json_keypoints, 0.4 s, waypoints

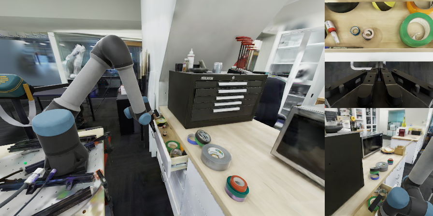R 513 225 -56, 30 -6 -95, -21 -98 0, 1. Camera 194 -533 462, 43 83 -36, 89 -45 2
{"arm": {"points": [477.6, 232.6, 58.2, 515.5, 235.7, -56.1, 511.0, 215.0, -56.2]}}

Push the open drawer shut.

{"arm": {"points": [547.3, 217.6, 57.5, 585.0, 219.9, -56.9, 580.7, 200.3, -56.9]}}
